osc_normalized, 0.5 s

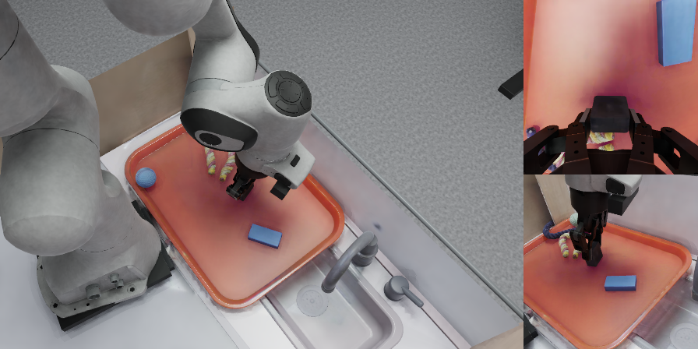R 261 3 49, -13 21 -97, -88 -48 1, 40. Camera 74 -398 845, 25 43 -87, 87 -49 0

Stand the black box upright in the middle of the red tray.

[0.000, 0.000, 0.003, 0.000, 0.000, 0.000, 0.99]
